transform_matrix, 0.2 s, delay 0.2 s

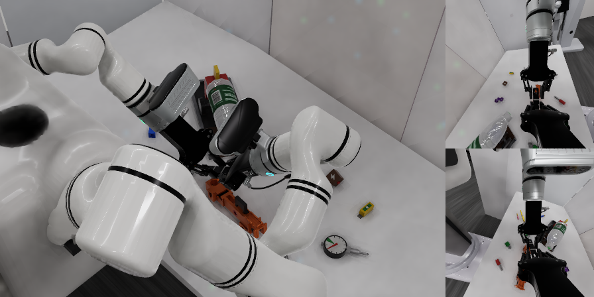R 318 -42 141, 6 61 -79, 94 23 25, 28. L 316 -11 126, 33 -57 -75, -94 -22 -26, 15. Camera -194 -531 1012, 47 46 -75, 70 -71 0
right matrix: -0.336 0.940 0.059 0.318 0.755 0.231 0.614 -0.042 0.564 0.251 -0.787 0.141; gripper: 0.028
left matrix: 0.018 -0.942 0.335 0.316 -0.796 -0.216 -0.566 -0.011 0.605 -0.256 -0.754 0.126; gripper: 0.015

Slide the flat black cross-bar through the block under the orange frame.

right matrix: -0.329 0.942 0.063 0.318 0.756 0.222 0.616 -0.041 0.566 0.250 -0.785 0.139; gripper: 0.014
left matrix: 0.017 -0.942 0.335 0.316 -0.796 -0.215 -0.565 -0.011 0.604 -0.257 -0.754 0.126; gripper: 0.000
